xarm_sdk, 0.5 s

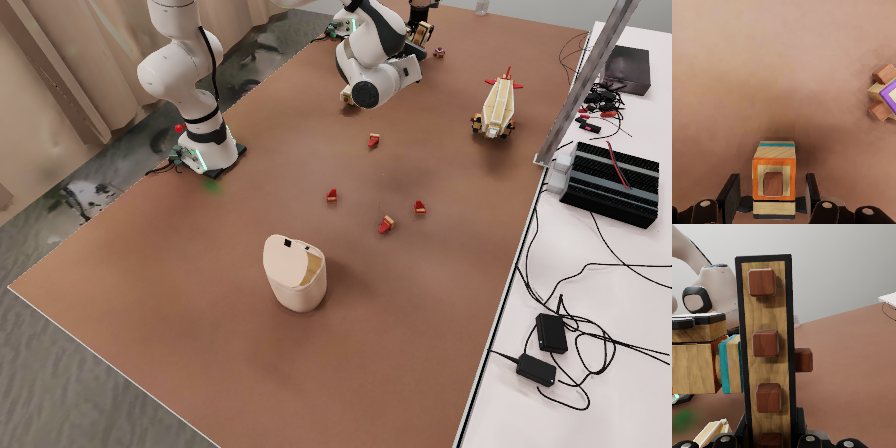R 497 -101 271, -4 97 -22, 97 -1 -24, 32. L 337 409 60, 1 0 -100, 99 14 1, 50. Camera 861 -1146 848, -33 52 -78, 87 50 -3
right.set_servo_cartesian([497.2, -100.8, 270.5, -132.6, -71.1, 43.5])
right.set_gripper_position(307)
left.set_servo_cartesian([337.5, 409.0, 60.1, 179.6, 0.3, 98.2])
left.set_gripper_position(476)

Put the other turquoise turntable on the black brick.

right.set_servo_cartesian([497.3, -100.6, 270.6, -132.5, -71.1, 43.5])
right.set_gripper_position(0)
left.set_servo_cartesian([337.8, 411.7, 35.8, 179.7, 0.0, 98.0])
left.set_gripper_position(472)
